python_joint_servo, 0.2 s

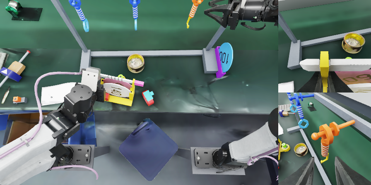R joints -6 106 102 -42 -58 -44, 467 -211 313, 44 81 -39, 88 -47 3, 31. L joints -38 61 21 9 -25 -10, 292 176 144, 88 -14 -46, -18 -98 -6, 7. Camera 55 3 715, 30 2 -95, 2 -100 -2
right.servo_j([-0.097, 1.856, 1.783, -0.741, -1.008, -0.761])
right.gripper.move(0.031)
left.servo_j([-0.661, 1.065, 0.371, 0.160, -0.442, -0.179])
left.gripper.move(0.007)

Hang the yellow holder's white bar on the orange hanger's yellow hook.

right.gripper.move(0.032)
left.servo_j([-0.660, 1.008, 0.424, 0.130, -0.446, -0.188])
left.gripper.move(0.000)
